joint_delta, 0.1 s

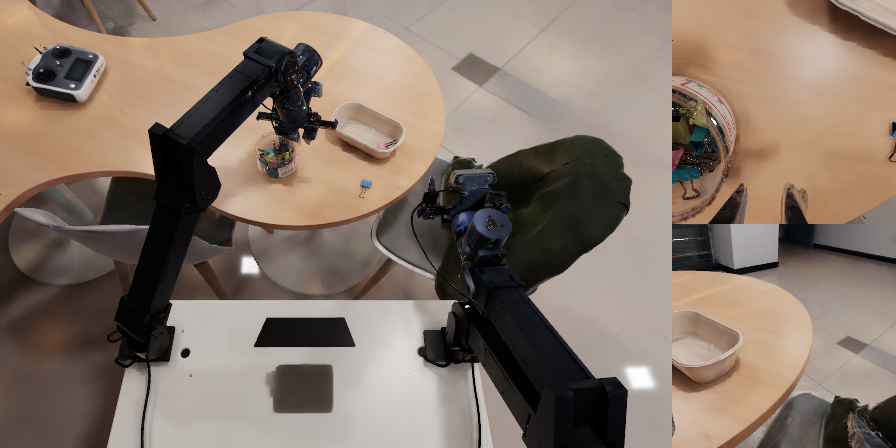R joints 5 38 4 27 3 0, 291 -290 155, 99 4 -15, 4 -100 0, 87. L joints -34 136 138 -79 3 -17, 426 22 114, 12 -15 -98, -27 -96 11, 19. Camera -186 -33 826, 49 -2 -87, 0 -100 3

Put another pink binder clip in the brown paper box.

R500500500500500500501 L531498499479511534496
